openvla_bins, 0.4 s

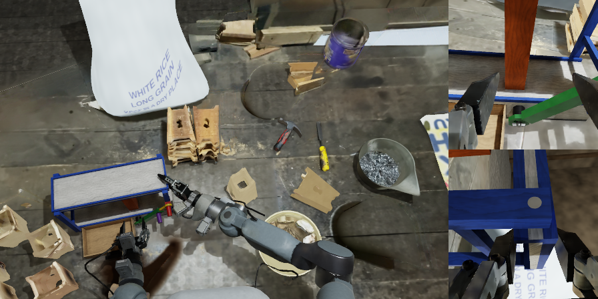R -219 99 1289, -84 -49 23, 0 -43 -90, 33. L -323 256 1324, -15 -66 74, 98 -21 1, 67. Camera 1494, 1 -43 -90

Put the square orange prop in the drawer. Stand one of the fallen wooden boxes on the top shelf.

153 142 121 129 129 127 86 120 129 130 150 109 135 171
